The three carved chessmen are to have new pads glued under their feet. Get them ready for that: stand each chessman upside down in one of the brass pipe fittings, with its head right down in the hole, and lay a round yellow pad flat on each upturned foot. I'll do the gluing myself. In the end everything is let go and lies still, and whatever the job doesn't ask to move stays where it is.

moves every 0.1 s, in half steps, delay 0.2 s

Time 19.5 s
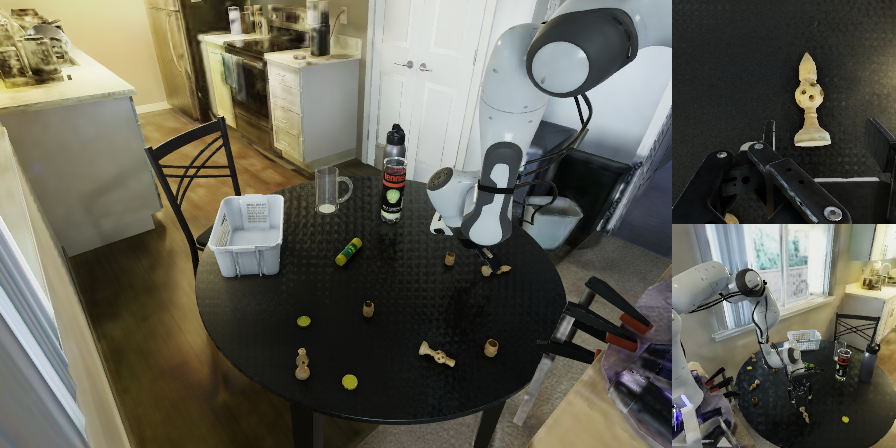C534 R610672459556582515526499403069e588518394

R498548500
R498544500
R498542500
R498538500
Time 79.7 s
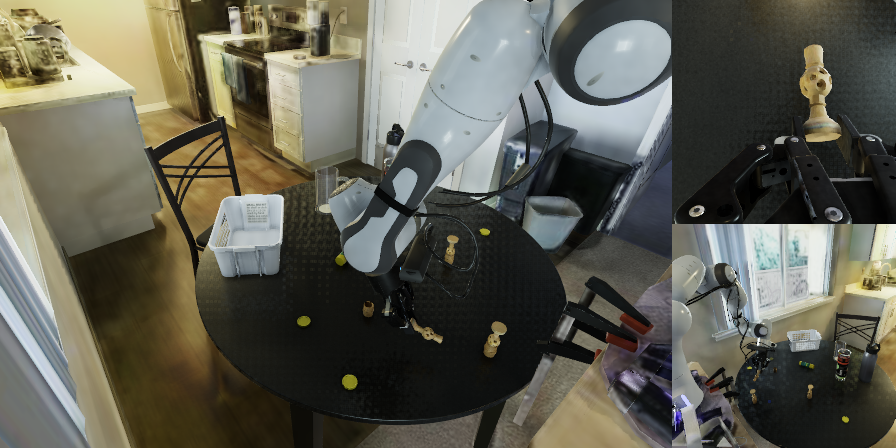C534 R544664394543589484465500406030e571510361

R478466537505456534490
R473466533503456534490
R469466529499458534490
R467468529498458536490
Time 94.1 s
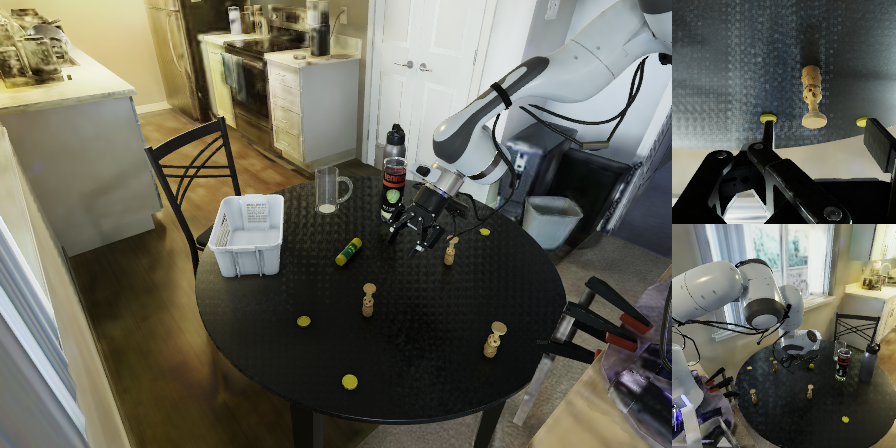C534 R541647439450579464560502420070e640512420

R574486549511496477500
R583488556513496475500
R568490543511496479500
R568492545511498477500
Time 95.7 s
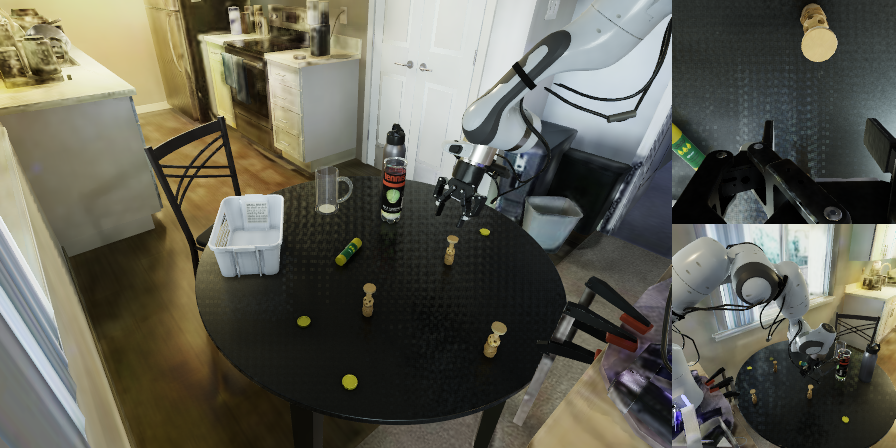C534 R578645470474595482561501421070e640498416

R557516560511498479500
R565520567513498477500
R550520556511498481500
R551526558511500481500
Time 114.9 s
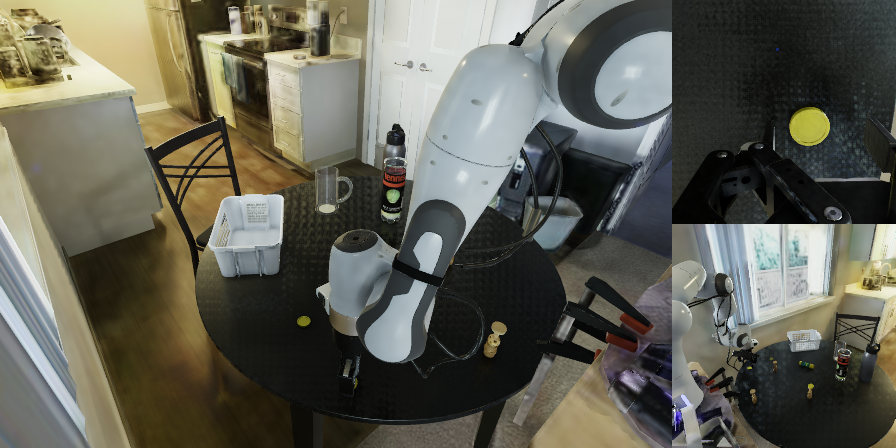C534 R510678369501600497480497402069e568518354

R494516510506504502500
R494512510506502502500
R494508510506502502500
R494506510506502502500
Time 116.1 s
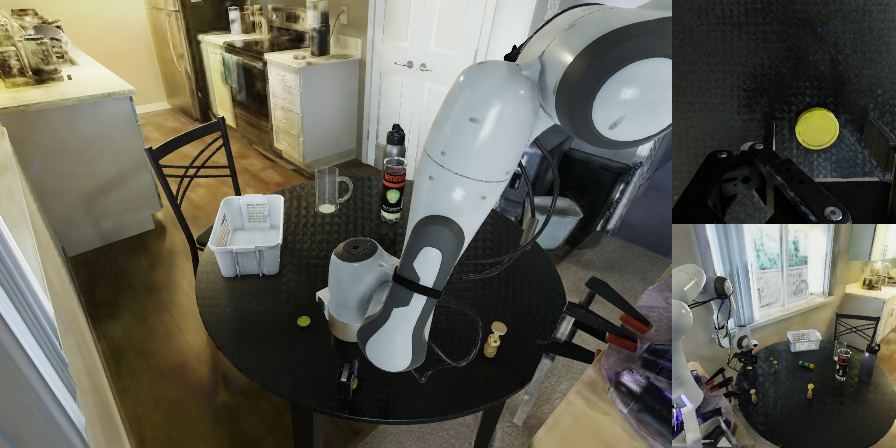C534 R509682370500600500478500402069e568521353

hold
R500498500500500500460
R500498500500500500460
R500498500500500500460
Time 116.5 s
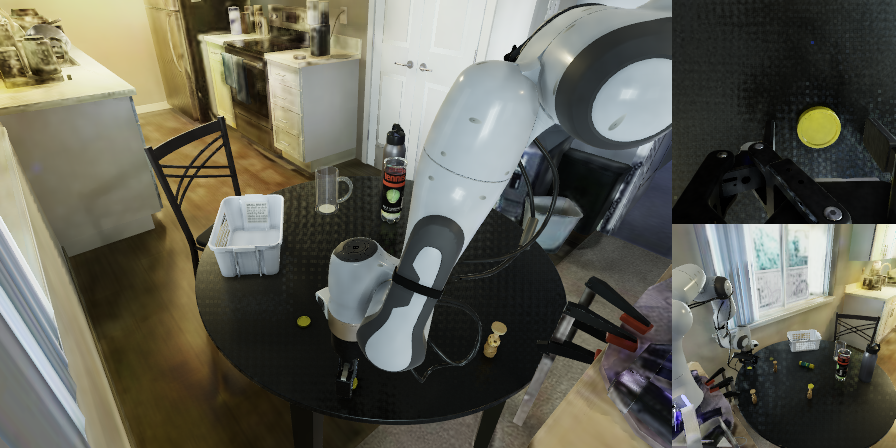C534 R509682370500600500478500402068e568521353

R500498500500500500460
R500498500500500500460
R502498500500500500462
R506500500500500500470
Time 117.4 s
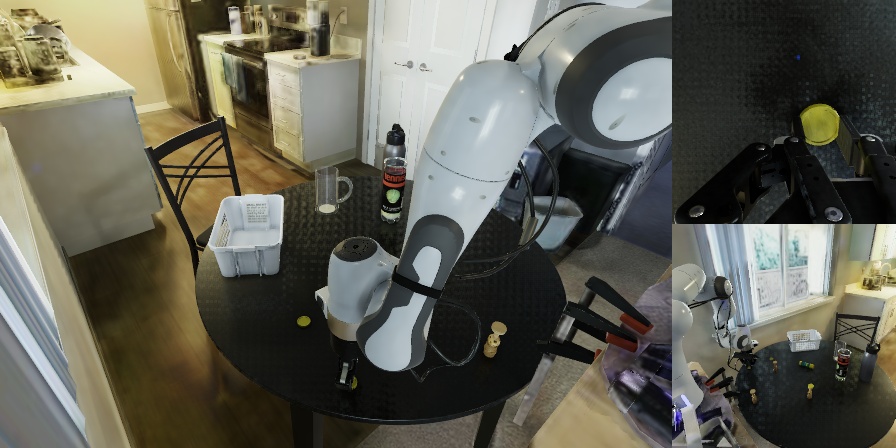C534 R509681371499600501478500402031e568520353

R532398587
R538408590496496496490
R542422582494496496490
R543430574494494494490
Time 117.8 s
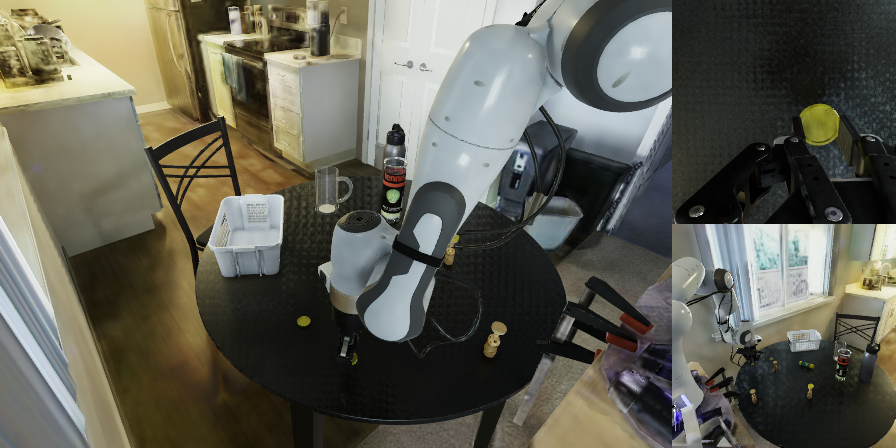C534 R509671381498600502476502403031e570513357

R539434566494494494490
R537436562494494494490
R535434563494492494490
R535434567494492496490
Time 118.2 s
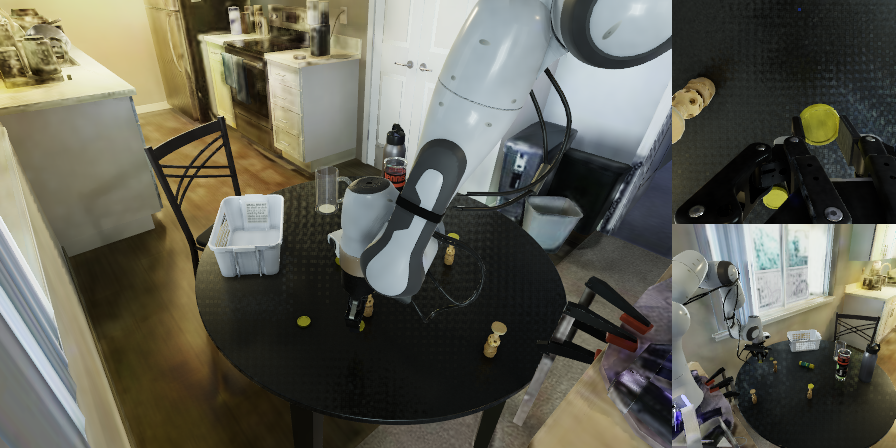C534 R513663396498600503475502403031e573505365

R535434569494492496490
R535440571494494496490
R535446571494494496490
R531452563494494496490
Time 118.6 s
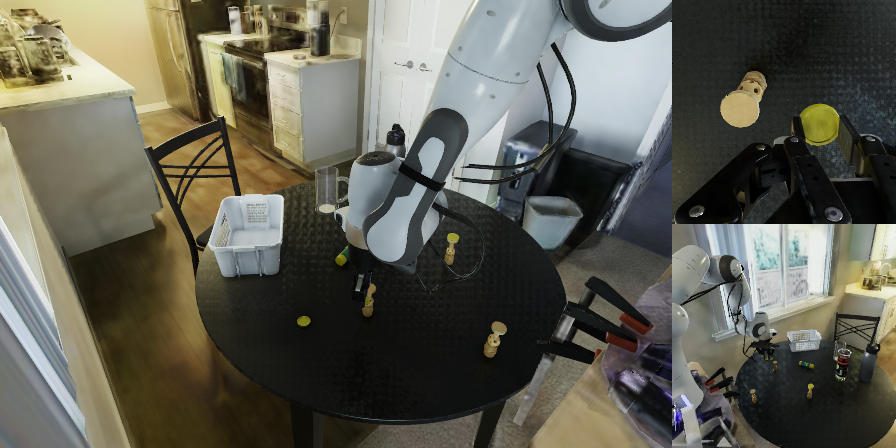C534 R517657408498600503475502403031e577501371

R524462543494492496490
R517486523494492496490
R510506510494492496490
R506520502494492496490
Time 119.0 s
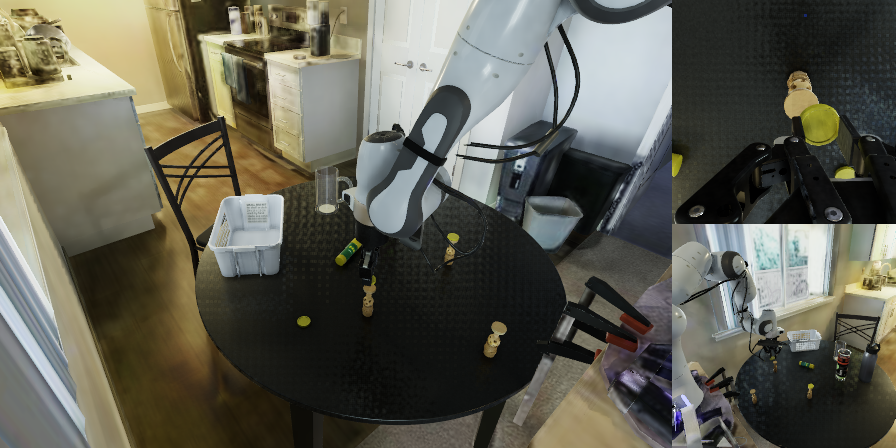C534 R520652418498600503475502403031e580498376

R502524502494494496490
R498526502496494498490
R494524502496494498490
R494522502496494498490
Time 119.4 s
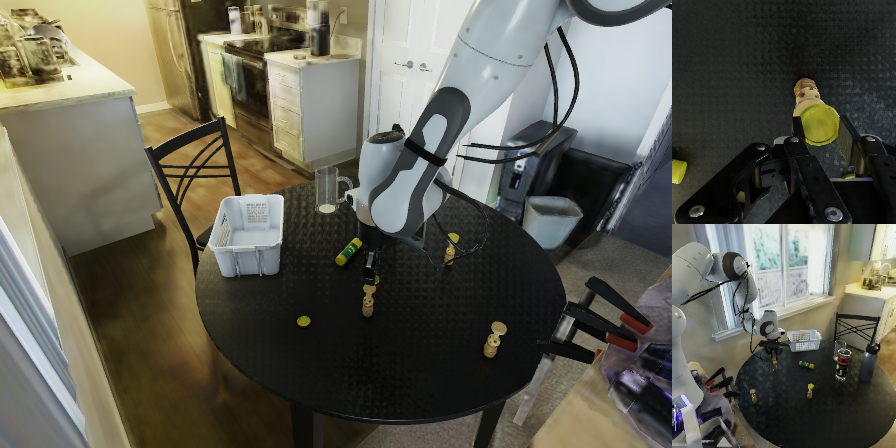C534 R522654420499600502476502403031e581499377

R492520502496494500490
R492520502496494500490
R492520502496494500490
R492516502496494500490
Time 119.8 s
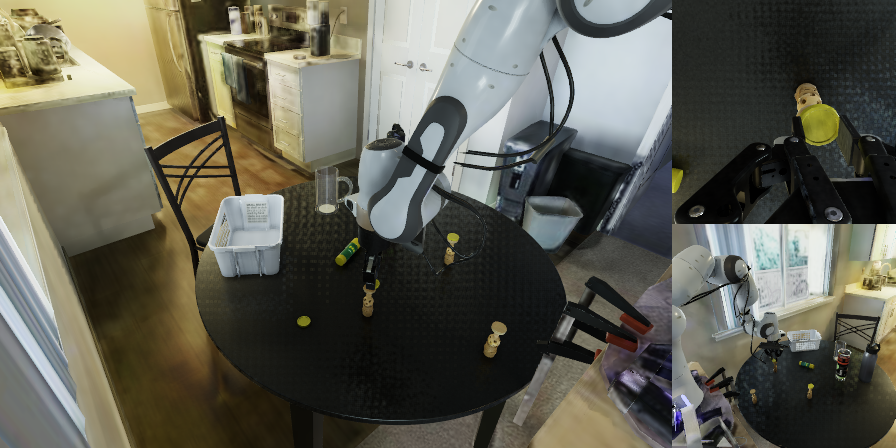C534 R523657420500600502476502403031e580502377

R490510502496494500490
R490506502496494502490
R490502502496494502490
R492500500496494502490
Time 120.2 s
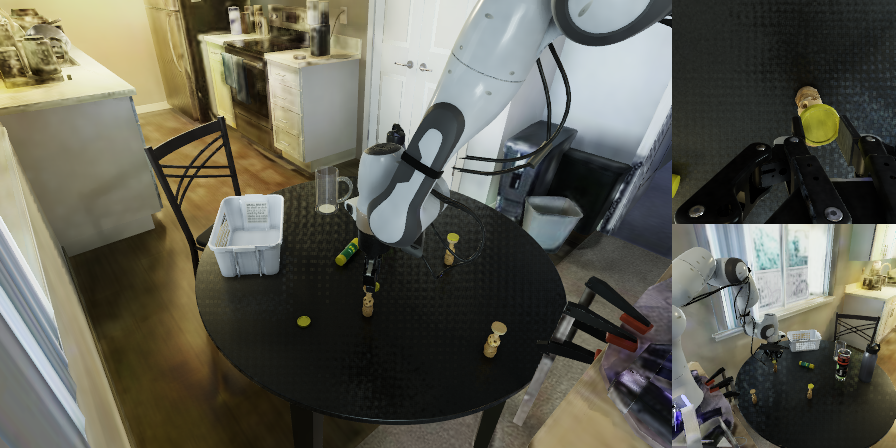C534 R523659420500600502476502403031e579503378

R492500500496494502490
R492500500496494500490
R496502500
hold
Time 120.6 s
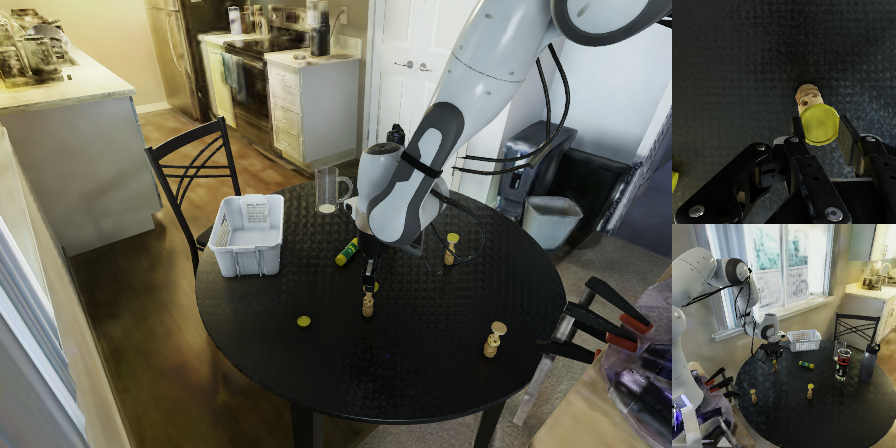C534 R522659420500600501477501403031e580504379

R500502496
R502500496
hold
hold
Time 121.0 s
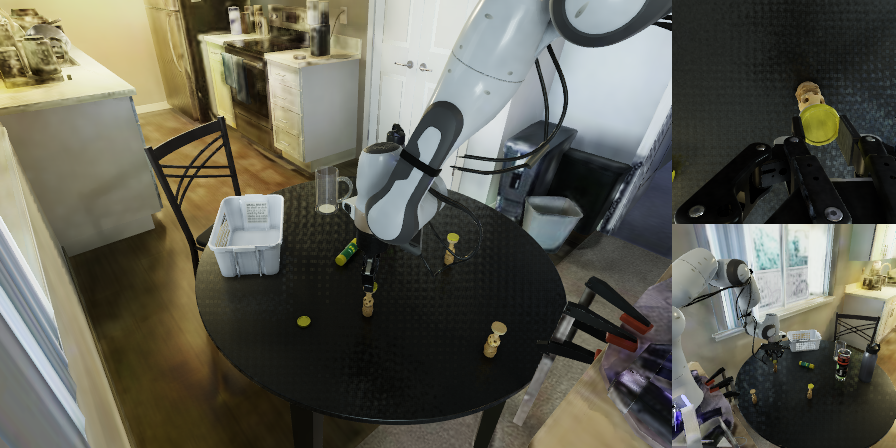C534 R522660421499600500479500402031e580504380

hold
hold
R500498500502502500539
R500498500502502500539
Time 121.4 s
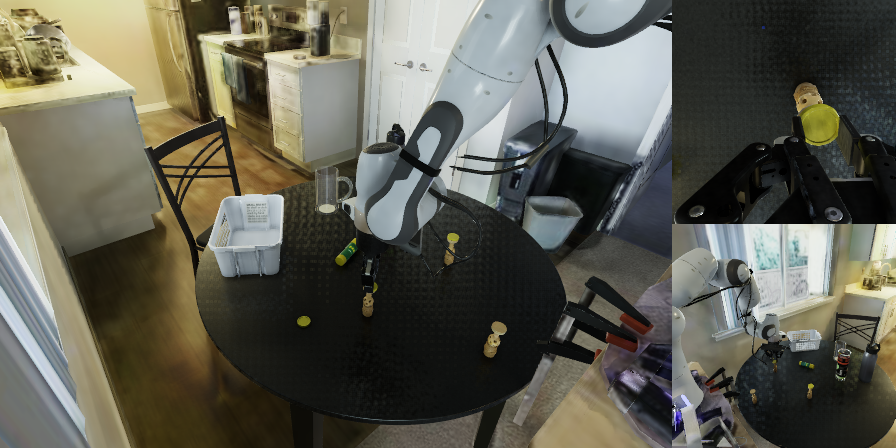C534 R522660420500600500479499402031e580504380

R500496500502502500538
R500496500502502500530
R496468500502500502521
R492440498502500502512
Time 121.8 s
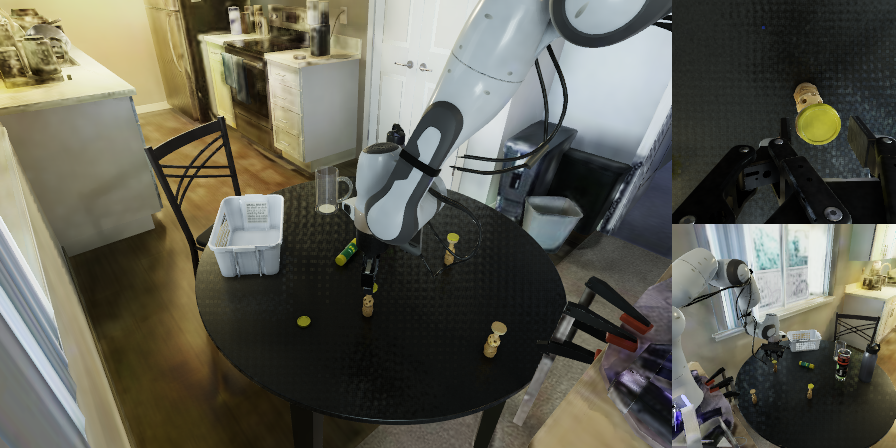C534 R522660420500600500479499402052e580504380

R464446492502496508500
R441458483503494514500
R427480471503492518500
R417504472505490522500
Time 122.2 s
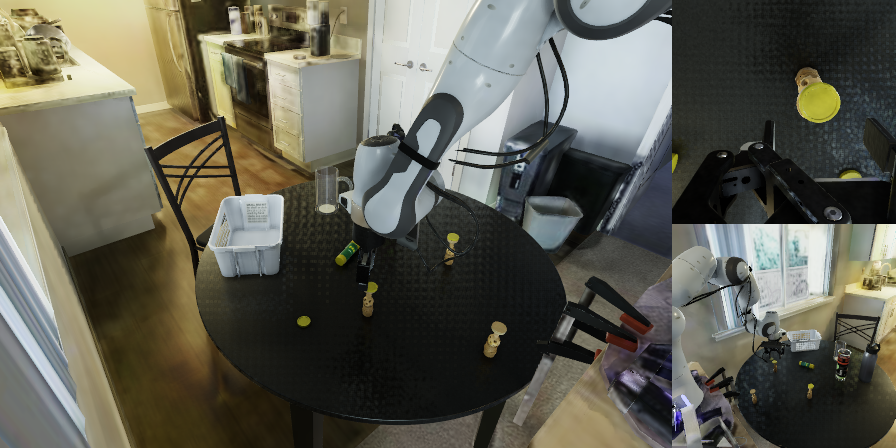C534 R518655421497600501479500402069e580502379

R411520476505488524500
R405534482505488526500
R430534493505490520500
R426538495505490520500
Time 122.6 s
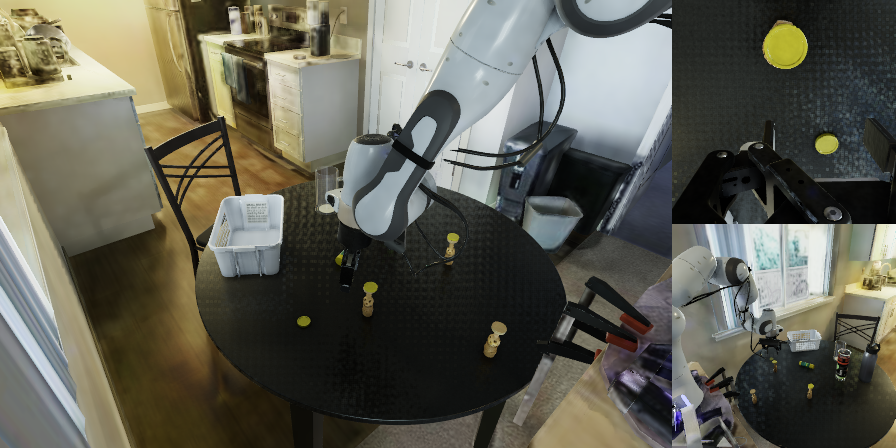C534 R506653416488599501483499401069e580503378

R420540498505490522500
R406540494505488526500
R424534497503492522500
R430548499503492520500
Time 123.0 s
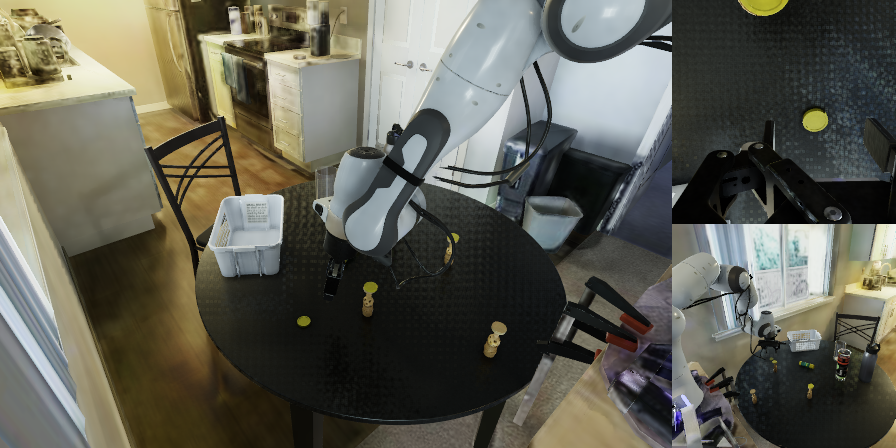C534 R498657414481598502487499401069e578509378

R430560503503492520500
R428568501503492522500
R442556505503496518500
R460560508503498514500
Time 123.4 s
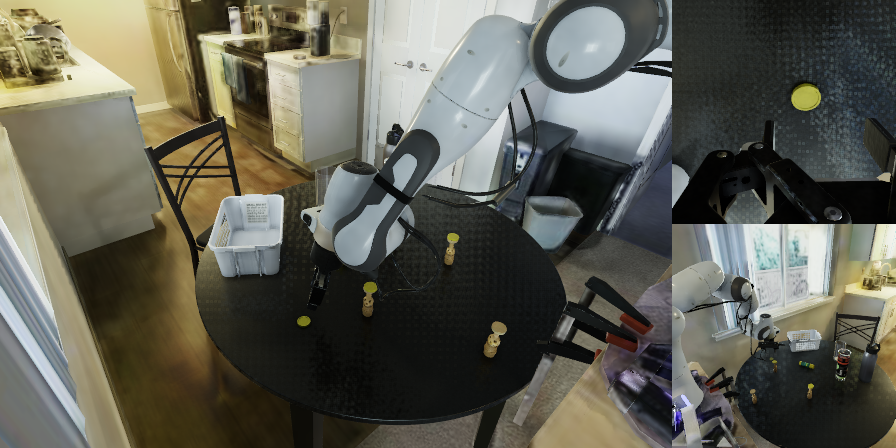C534 R487663411473596501492499400069e577520379

R472556511503498512500
R476552511502498510500
R480548511502498510500
R482542511502498508500
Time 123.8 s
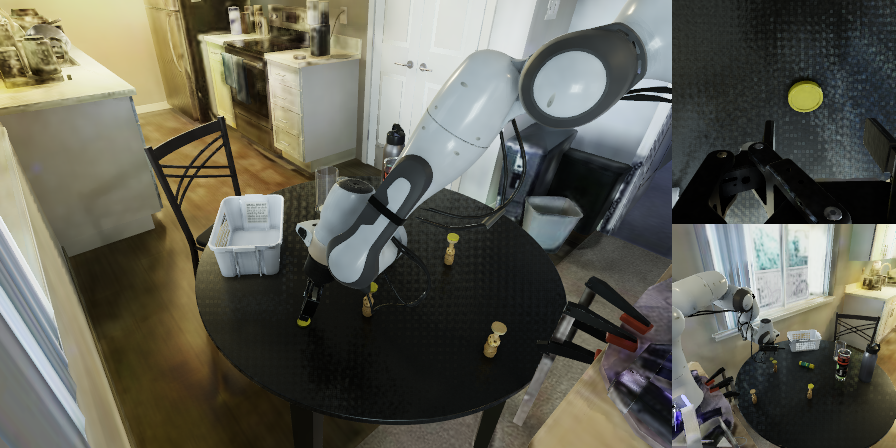C534 R483671410469595501494499400069e577530379

R484536509502500508500
R486530509502500506500
R486528507502500506500
R488520505502498506500
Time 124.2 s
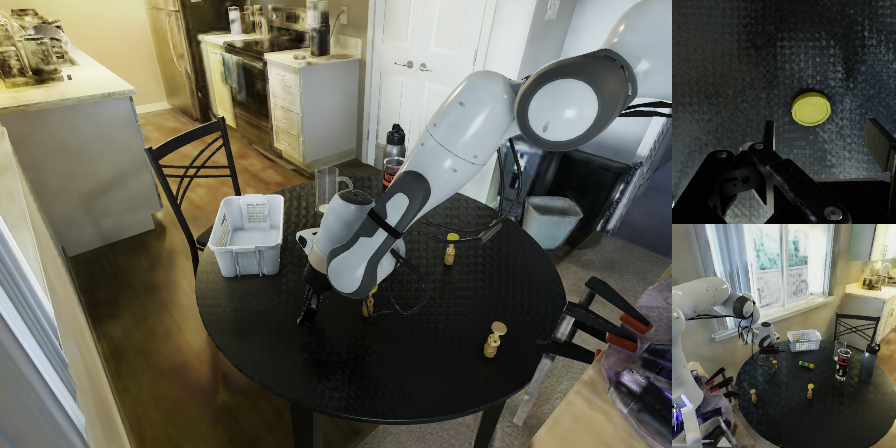C534 R482676411468595501494499400069e577537378

R488520503
R490522500
R490520500
R492516500
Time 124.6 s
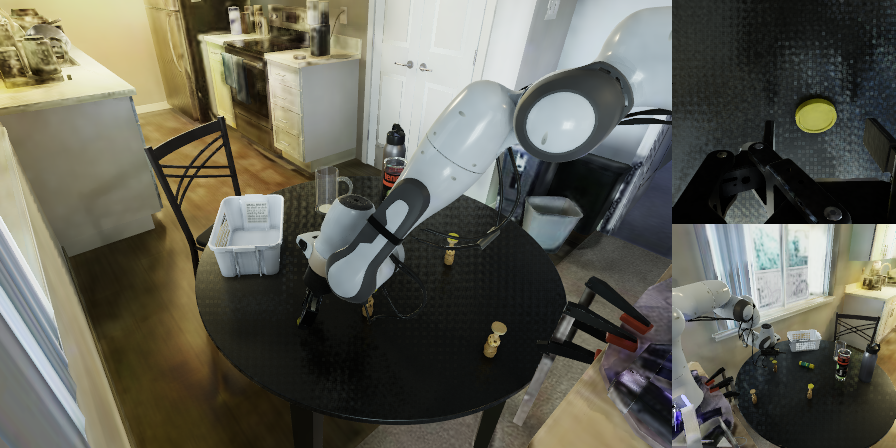C534 R482678411467595502493499400069e578540378

R492512500
R492508500
R492506500
R492506500
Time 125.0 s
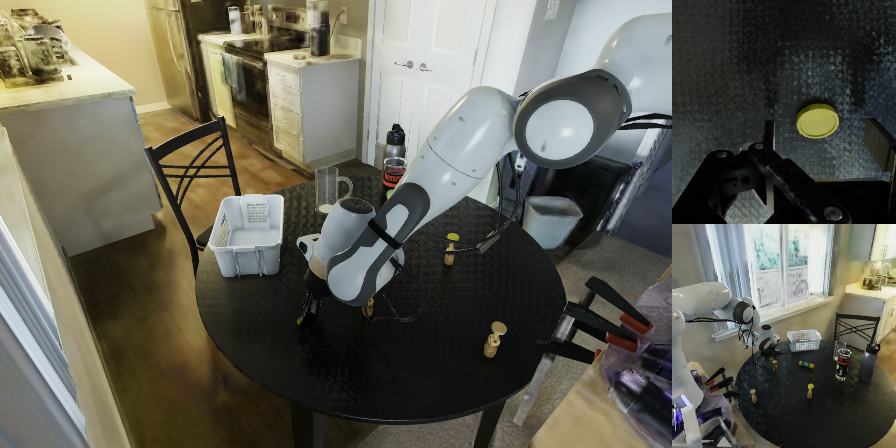C534 R482680411467594502493500400069e578542378

R494506500
R496504500
hold
hold
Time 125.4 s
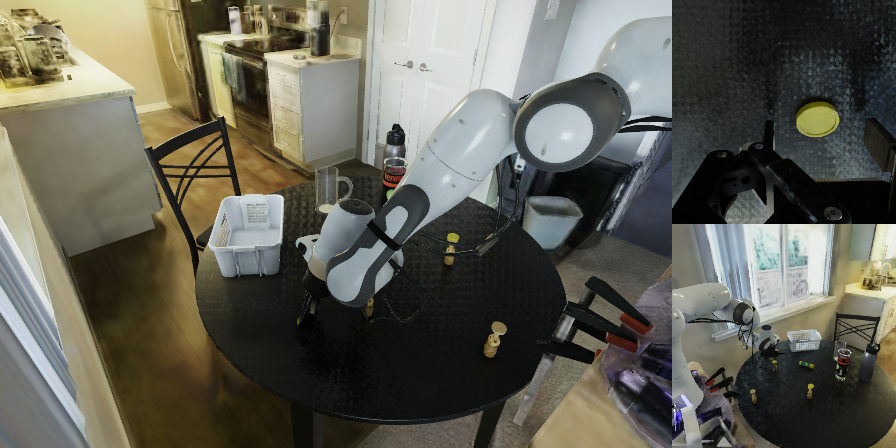C534 R481680411466594502494500400069e578543377

hold
hold
hold
R502498502500500500460
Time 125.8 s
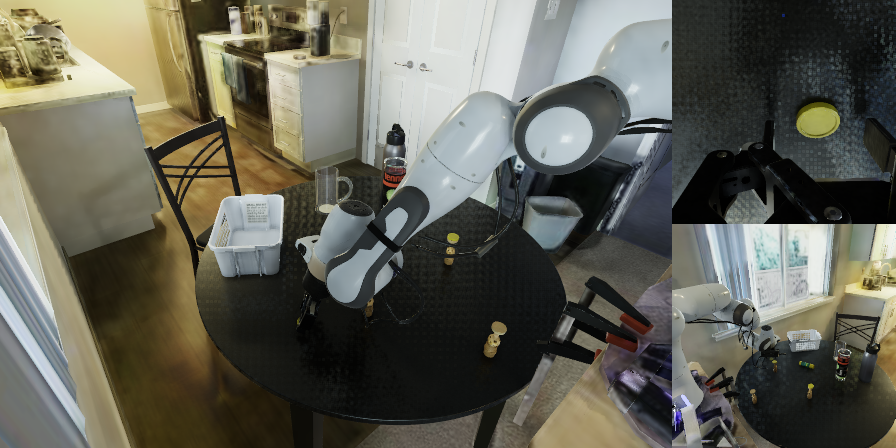C534 R480681411466594502495500400069e579544377

R502500500500500500460
R502500500500500500460
R502500500500500500460
R502500500500500500460
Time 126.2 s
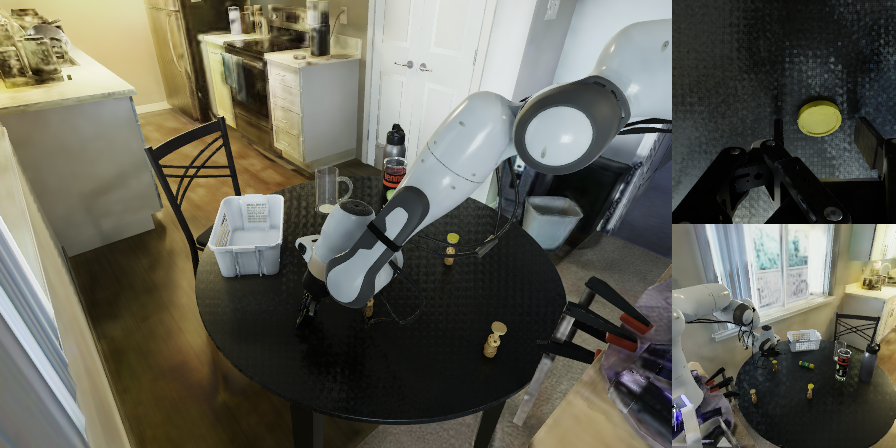C534 R480681412466594502494500400052e579544377

R502500498500500500462
R504500498500500500470
R504500498500500500470
R508470498500500498470
